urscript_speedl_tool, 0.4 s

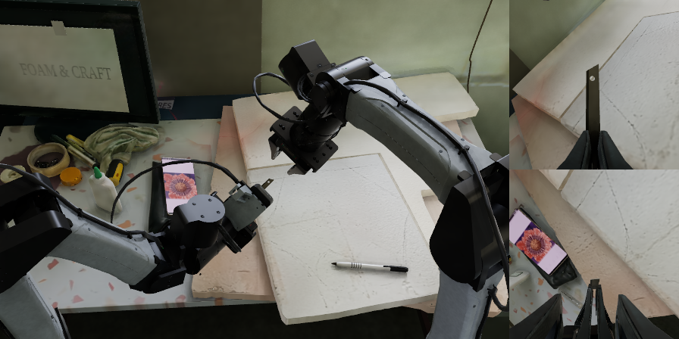R 53 638 586, -33 91 24, 71 41 -57, 36. L -8 715 559, 52 26 81, 70 43 -58, 8. Camera 844, 0 75 66, 100 0 0

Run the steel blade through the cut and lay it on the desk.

speedl(in_tool([0.000, -0.001, 0.009, 0.01, -0.01, 0.01]), a=5) # right
rq_move(162) # right
speedl(in_tool([0.002, 0.000, 0.001, 0.00, 0.01, -0.01]), a=5) # left
rq_move(255) # left
